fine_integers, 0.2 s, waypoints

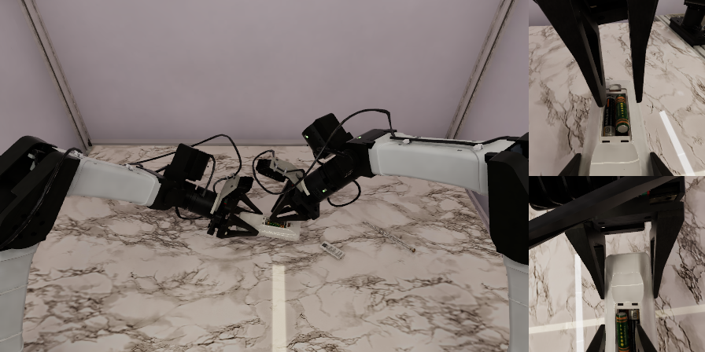R 325 -24 140, -4 72 -69, 98 -12 -18, 23. L 333 21 104, -13 -92 -38, -99 13 1, 51. Camera -170 -6 676, 75 1 -66, 1 -100 0
32472,-2423,14010,-18792,-15302,-6080,2287,33290,2103,10374,13802,-15600,9068,5107

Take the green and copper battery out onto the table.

32519,-1947,12973,-18661,-15156,-6147,2223,33271,2100,10388,13797,-15598,9066,938
